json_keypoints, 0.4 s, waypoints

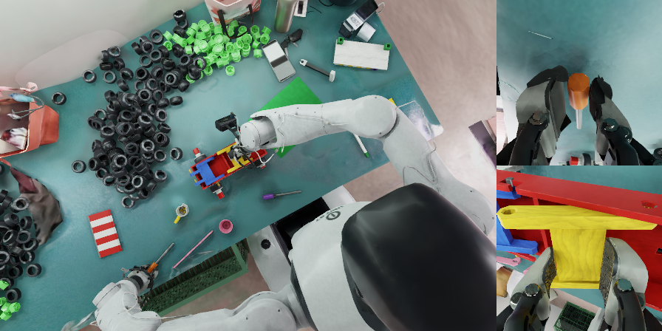R 395 131 102, -2 41 -91, 1 -91 -41, 40. L 172 625 25, 4 -19 -98, 94 35 -3, 18. Camera 296 130 1265, 4 -2 -100, -48 -88 0
{"right": {"points": [398.0, 81.5, 211.5, 395.0, 157.9, 114.2, 395.6, 103.2, 89.7]}, "left": {"points": [166.6, 647.7, 142.6, 189.3, 631.8, 24.3, 154.0, 618.5, 25.3]}}

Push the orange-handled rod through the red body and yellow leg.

{"right": {"points": [397.9, 81.5, 211.6, 395.0, 139.5, 106.1, 395.2, 121.3, 98.0]}, "left": {"points": [172.1, 642.7, 176.9, 170.0, 621.6, 58.4, 150.4, 618.5, 61.0]}}
